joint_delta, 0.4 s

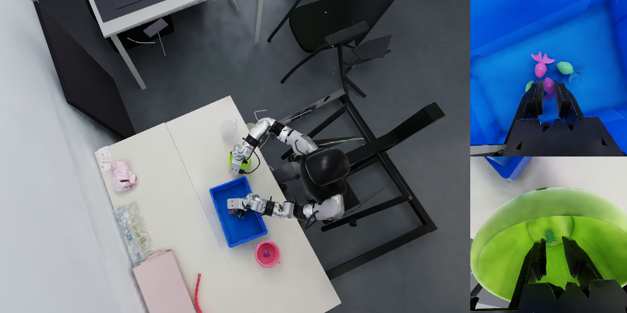R joints -64 -66 70 5 37 61 37, 251 -247 45, -1 1 -100, 79 -61 -1, 30. L joints -68 -6 -21 50 -49 63 41, 342 -21 35, 42 -1 -91, -32 -94 -13, 16. Camera 412 123 1427, -11 -28 -95, -94 35 0

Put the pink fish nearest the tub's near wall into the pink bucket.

R391414514401502577596499 L494472685330369704770494
